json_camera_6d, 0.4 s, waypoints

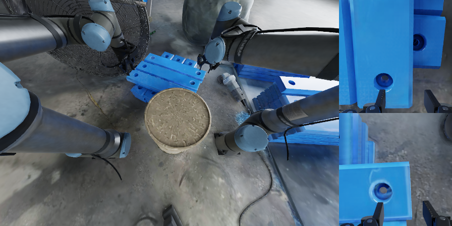R 245 -300 658, 6 29 96, 90 40 -17, 54. L -261 -279 634, -1 42 91, -43 82 -38, 53. Camera 630, 1 -42 -91
{"right": {"position": [0.245, -0.300, 0.658], "rotation": [0.430, -0.872, 0.235, 0.901, 0.397, -0.175], "gripper": 0.054}, "left": {"position": [-0.261, -0.279, 0.634], "rotation": [0.902, 0.395, -0.175, -0.432, 0.817, -0.382], "gripper": 0.053}}

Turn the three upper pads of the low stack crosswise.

{"right": {"position": [0.244, -0.300, 0.654], "rotation": [0.428, -0.872, 0.237, 0.902, 0.394, -0.178], "gripper": 0.054}, "left": {"position": [-0.262, -0.278, 0.634], "rotation": [0.902, 0.395, -0.175, -0.432, 0.818, -0.381], "gripper": 0.054}}
